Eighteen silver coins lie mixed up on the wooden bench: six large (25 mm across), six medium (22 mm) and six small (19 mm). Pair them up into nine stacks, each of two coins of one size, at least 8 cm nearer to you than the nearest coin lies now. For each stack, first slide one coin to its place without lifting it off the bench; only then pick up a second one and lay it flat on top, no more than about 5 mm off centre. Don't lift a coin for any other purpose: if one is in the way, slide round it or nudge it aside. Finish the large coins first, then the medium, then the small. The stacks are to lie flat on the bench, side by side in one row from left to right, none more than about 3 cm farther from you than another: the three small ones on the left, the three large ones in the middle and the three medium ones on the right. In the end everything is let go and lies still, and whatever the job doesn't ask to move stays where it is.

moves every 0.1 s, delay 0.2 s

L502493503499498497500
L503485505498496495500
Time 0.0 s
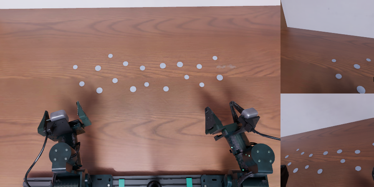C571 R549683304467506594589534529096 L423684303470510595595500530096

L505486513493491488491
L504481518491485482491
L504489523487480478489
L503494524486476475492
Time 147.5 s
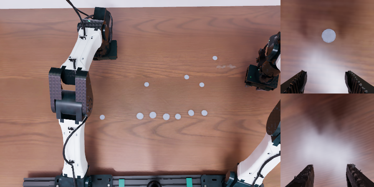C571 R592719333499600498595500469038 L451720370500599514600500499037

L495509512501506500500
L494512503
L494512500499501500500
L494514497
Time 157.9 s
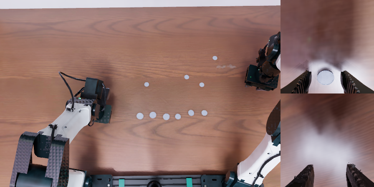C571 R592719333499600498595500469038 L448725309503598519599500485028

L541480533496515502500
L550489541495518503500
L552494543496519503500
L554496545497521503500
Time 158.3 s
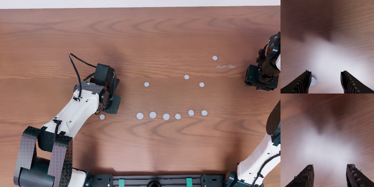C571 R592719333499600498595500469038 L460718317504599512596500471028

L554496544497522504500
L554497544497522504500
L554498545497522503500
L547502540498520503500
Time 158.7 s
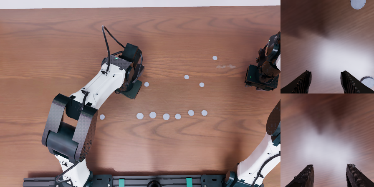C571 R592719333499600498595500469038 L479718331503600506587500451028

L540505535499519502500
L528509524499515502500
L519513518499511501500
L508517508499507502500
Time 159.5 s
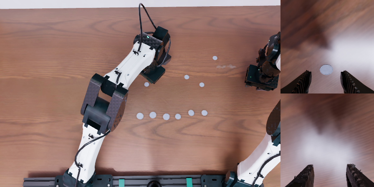C571 R592719333499600498595500469038 L494723344502600502575500434028

L497522494496503503500
L498520496497502502500
L499519497498502502500
L498517496498502502500
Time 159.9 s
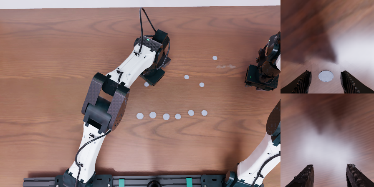C571 R592719333499600498595500469038 L494727343501600500574500433028

L498515495497502502500
L498512496497502502500
L499511497498502502500
L499511497498502502500
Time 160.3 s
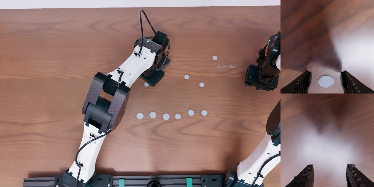C571 R592719333499600498595500469038 L494728343501600500574500433028

L499510497498502502500
L499510497498502502500
L499510497498502502500
L499510497498502502500
L499510497498502502500
L499508497498502502500
L499506498
L499506498
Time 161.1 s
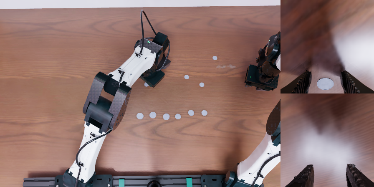C571 R592719333499600498595500469038 L494729343500600499574500433028

L499502500499501501487
L499497501499501501487
L493498500499500501493
L487498499499499500500
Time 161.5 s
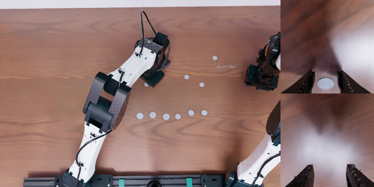C571 R592719333499600498595500469038 L494729343499600500574500433016

L482498493
L476498486499498500500
L471500480498498501500
L470500478
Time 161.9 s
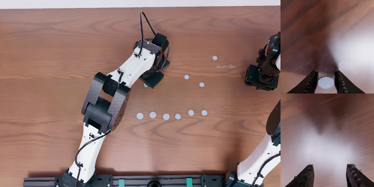C571 R592719333499600498595500469038 L491729341500600500573500432015

L470501476
L470501475
L470500474
L470499474
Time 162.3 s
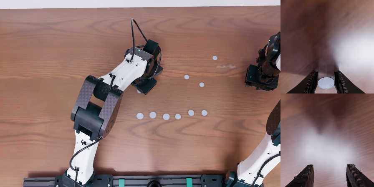C571 R592719333499600498595500469038 L484729334500600500574500433015

L471498474
L471498474
L472499475
L472501475
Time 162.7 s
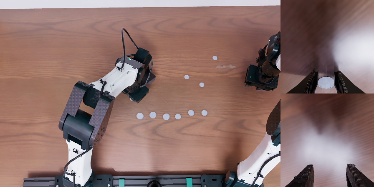C571 R592719333499600498595500469038 L477729325499600499574500433015

L472502475
L472502474
L479503481
L480505482
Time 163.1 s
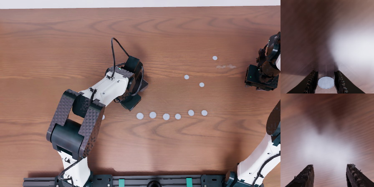C571 R592719333499600498595500469038 L470730318500600500574500433015

L480503482
L478503479497499501500
L482504483497499501500
L485503486
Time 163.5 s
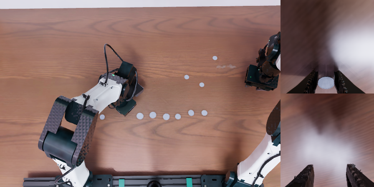C571 R592719333499600498595500469038 L466730314500600500574500433015

L485502486498499501500
L484501485497498501500
L485501486497498501500
L486500487498498501500
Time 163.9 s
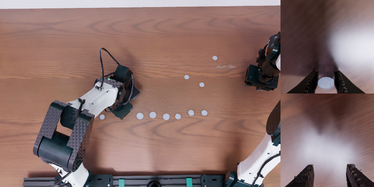C571 R592719333499600498595500469038 L464730311500600500574500432015

L486499487
L487499489
L490501493
L492500495
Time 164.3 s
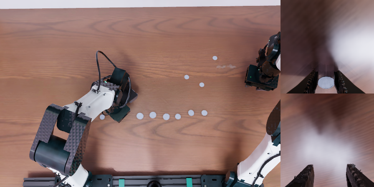C571 R592719333499600498595500469038 L462730308500600499574500433015

L493500495499499501512
L492500495499499501512
L492500496499499501506
L492500497
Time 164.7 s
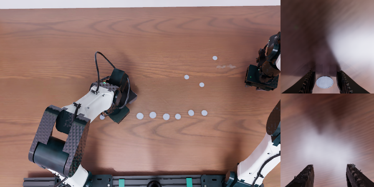C571 R592719333499600498595500469038 L462729308501600499574499433023

L492500497
L492500497
L492500497
L492499497
L492499497
L492499497
L500500500500500500500
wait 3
L498500500
L498500500
L498500500
L498500501
L497500500
L498500500
L498500501
L498500500
R497487512504498499500 L502486510506500498500
R495474525509497497500 L507472520512500496500
R482479540509493498500 L500465515509496497505
R467490548505489499500 L492460508506492498505
R454505550500487500500 L475463498503482499505
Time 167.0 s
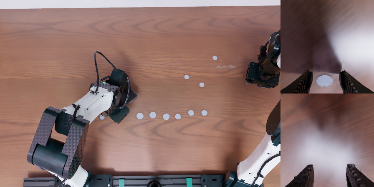C571 R592715339501600505596500471038 L463726309502600503574500433028

R450519548497487501500 L460467493503472499500
R451516548498487501500 L450470488503464500500
R453507551501487500500 L446475478500461500500
R459504547502489500500 L445481477500460500500
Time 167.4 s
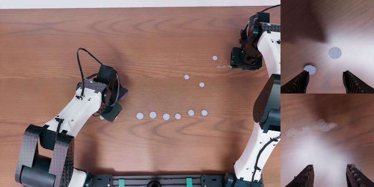C571 R577717355500600504599500488038 L452717306502600503587500450033

R464506541503490500500 L445484480501459501500
R475513528501493500500 L446489481501460501506
R483517518500495500500 L446493480501460501506
R490521507499497500500 L446497478500460501500
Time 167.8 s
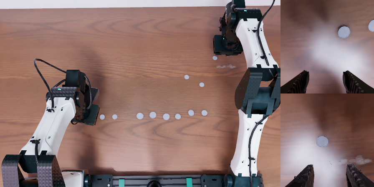C571 R565718370500600507600500498038 L434713299501600502600499491036

R493522500498497500500 L446499477499460501500
R494523495497498500500 L453501478498465501500
R494527491495498500500 L460504480497469500500
R494523492495498500500 L472507484497478500500
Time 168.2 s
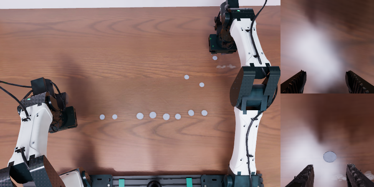C571 R564723371500600506600500499038 L417713293501600502594499533038

R494519495497498500500 L481509487497484500500
R494520497497498500500 L489509493499491501500
R494522495497498500500 L492509495499494501500
R494522496497498500500 L495508495499495501500
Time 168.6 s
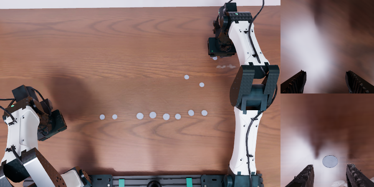C571 R564727370500600505600500499038 L411716289502600500587498549038

R494522495497498500500 L495507496499496501500
R494520496497498500500 L496505496499496502500
R494521495497498500500 L496504496499496501500
R494517495497498500500 L496502496499496501500
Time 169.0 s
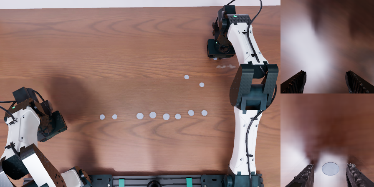C571 R564729370500600505600500499038 L410718289502600500587498550038

R494514494497498500500 L495501497499497502500
R494512493496498500500 L495500497499497502500
R494510493496498500500 L496500497499497502500
R494510494496498500500 L496500497499497501500
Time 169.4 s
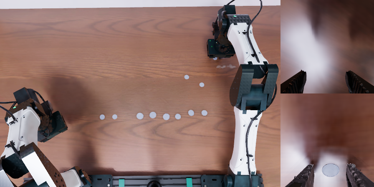C571 R564729371500600506600500499038 L410719289502600499586499550038

R494510494497498500500 L496500497499497501500
R494510496497498500500 L496500497500497501500
R494510494496498500500 L496499497500497502500
R494510495497498500500 L496499497500497502500
R494510496497498500500 L495499497500497502500
R494510495497498500500 L495499498500497502500
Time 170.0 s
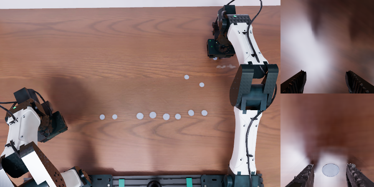C571 R564729371500600506600500499038 L410719288502600499586499550038

R494510495497498500500 L495498498500497502500
R494510495497498500500 L495498498500497502500
R494510494496498500500 L495499498500497502500
R494510494496498500500 L495498498500497502500
R494509496497498500500 L495498497500497502500
R494509496497498500500 L496499497500497502500
R494510496497498500500 L496499497500497502500
R494509496497498500500 L495498498500497502500
R494509496497498500500 L495498498500497502500
R494510496497498500500 L495498498500497502500
R494509496497498500500 L495498498500497502500
R494510496497498500500 L495498498500497502500
R494509496497498500500 L495498498500497502500
R494509496497498500500 L495498499
R494509496497498500500 L496498499
R494509496497498500500 L498498500
R494509496497498500500 L498498500
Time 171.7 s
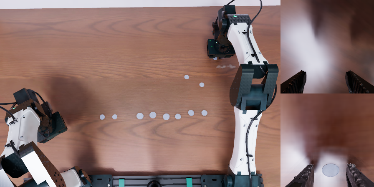C571 R564729371500600506600500499038 L410719288501600498585500552038

R495509497 L498498500
R497509497 L499498500
R498509497 L499498501
R498509497 L499498501
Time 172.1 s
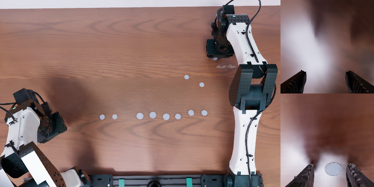C571 R563729371500600505600500501038 L410719288501600498585500552038

R498509497498500500471 L499498501
R498509497498500500471 L499498501
R500509497498500500487 L499498501
R501509497498500500492 L499498501
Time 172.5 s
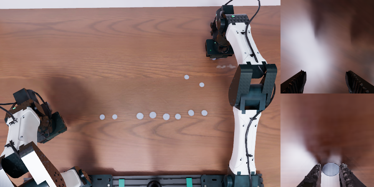C571 R562729371500600505600500501018 L410719288501600498585500552038

R501509497498500500492 L499498501
R501509497498500500492 L499498501
R503481506505501500490 L499498501
R505453515512501500490 L499498501
R497449507510499500490
R489445499508497500490
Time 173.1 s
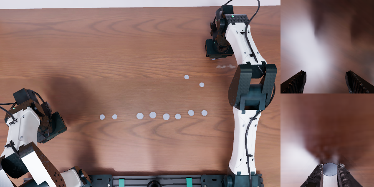C571 R562729371500600505600500501018 L409719288501600498585500552038

R469444485507492500490
R453449473506487500490
R441461464505483501490
R437470466506482501490
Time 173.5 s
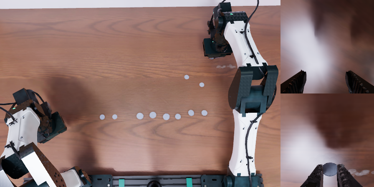C571 R554720364500600504600500509018 L409719288501600498585500553038

R437476465506482501490
R438479465506482502490
R438478465506483502490
R438477466506483503490
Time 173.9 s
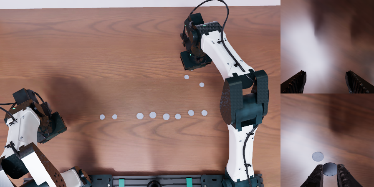C571 R531719350499600503595500532018 L409719288501600499585500553038

R437477466506483503490
R436478466506484504490
R436484465505484504490
R437489465503485503490
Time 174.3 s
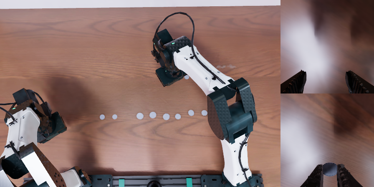C571 R508718335499600502584500554018 L409719288501600499585500553038

R438494464502485502490
R437499465501485501490
R435499466501486502490
R435496467501486502490
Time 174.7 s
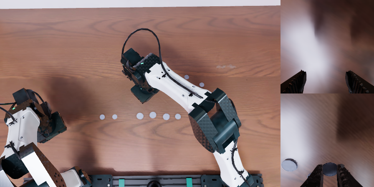C571 R486719321498600502570500572018 L409719288501600499585500553038

R441492473502488504490
R447491478502490505490
R464494487502494504490
R475498494501497504490
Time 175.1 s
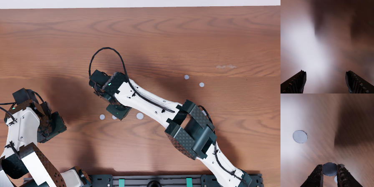C571 R466721308499600501555499584018 L409719288501600499585500553038

R487499500501500503490
R493499504501501503490
R495498505501502504490
R496498504501502503490
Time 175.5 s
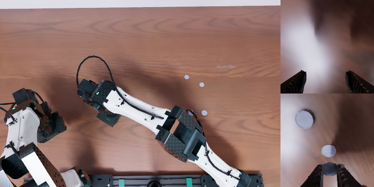C571 R462724305500600501551499586018 L409719288501600499585500553038

R496498504501502503490
R498499503501502503490
R498499503501502503490
R499497502
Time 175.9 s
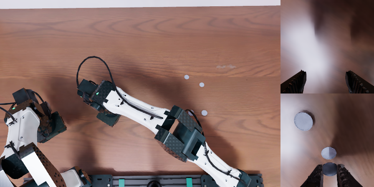C571 R461724306499600501551499586018 L409719288501600499585500553038

R499495503
R498495503501502502490
R498495503501502502490
R498495503501502502490
R498495503501502502490
R498495503501502503490
R498495503501502502490
R500495502
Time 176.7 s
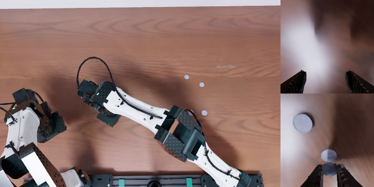C571 R461725306498600502551499586018 L409719288501600499585500553038

R500495502
R500495502
R500495502
R500495501
R500495502
R500495502
R500495501
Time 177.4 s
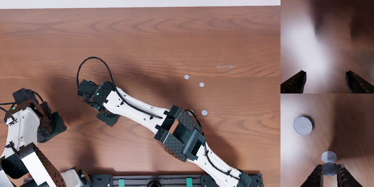C571 R461725306498600502552499586018 L409719288501600499585500553038

R500495502
R500495501
R500495501
R500495501
R500495501
R500495502
R500495501
R500495501
R499498502
R498501502
R497504502
R497506502
R498508502
R500509501
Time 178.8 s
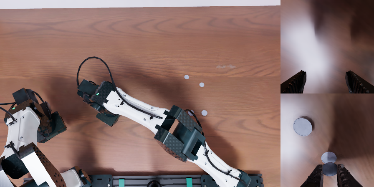C571 R460725306497600502552500585018 L409719288501600499585500553038

R501509500
R502510499
R502509499
R502508499
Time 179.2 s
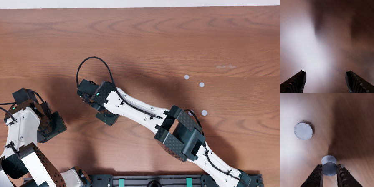C571 R459725307496600503552500585018 L409719288501600499585500553038

R502508499498500499514
R502508499498500499512
R502508499499500499508
R502507499
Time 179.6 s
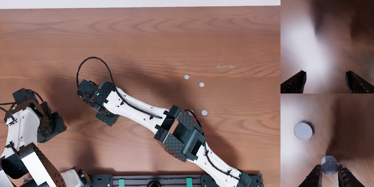C571 R459726307496600503552500585029 L409719288501600499585500553038

R502507499
R501506500
R502510499498500498500
R503513499498500498500
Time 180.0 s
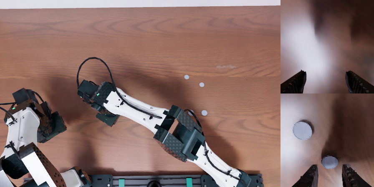C571 R460726306497600503552500585029 L409719288501600499585500553038

R502513499
R501509499
R501506500
R501506500
R501506500
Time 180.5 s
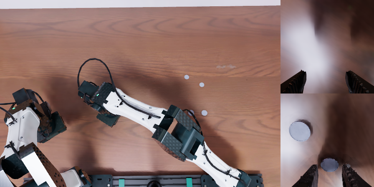C571 R460728306498600502552500585029 L409719288501600499585500553038

R501506500
R501506500
R501506500
R501506500
R500504500
R500502500
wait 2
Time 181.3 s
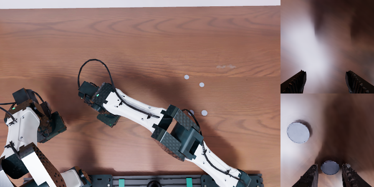C571 R460729306498600501552500585029 L409719288501600499585500553038

R493478504503500505500
R486455508506500511500
R494448511505504509500
R502441514504509508500
R518445520503520507500
R533454528502530506500
R548468531501538503500
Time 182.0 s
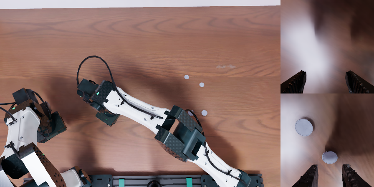C571 R461721307495600503557501582029 L409719288501600499585500553038

R554481530499542502500
R552487527499543502500
R548486528501544503500
R546482528502544503500
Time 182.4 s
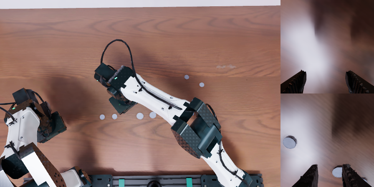C571 R478719316498600501585501553029 L409719288501600499585500553038

R546480529503544503500
R546481529503544504500
R546482529503544503500
R547483528503544503500
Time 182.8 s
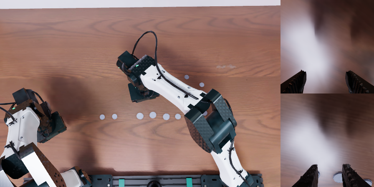C571 R491719323499600500598501517029 L409719288501600499585500553038

R546483528503544503500
R547488527502544502500
R548492527501544501500
R549497525500544500500
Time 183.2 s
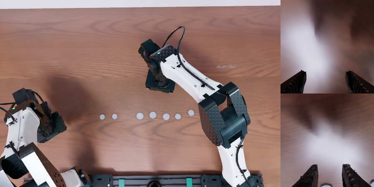C571 R508719333499600500595501468029 L409719288501600499585500553038

R549502523499544499500
R548502524498544499500
R548501525499544499500
R542499525500539499500
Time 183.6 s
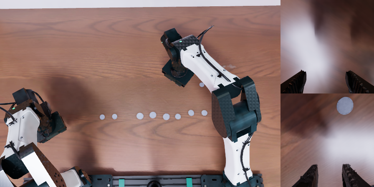C571 R524721341500600498571499430029 L409719288501600499585500553038

R537497523501535500500
R525502518502526500500
R518507512501519500500
R510509508501511499500
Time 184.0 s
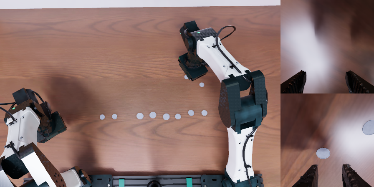C571 R536723348500600497541497409029 L409719288501600499585500553038

R506510507502506499500
R505510505502504499500
R506511501
R506511498
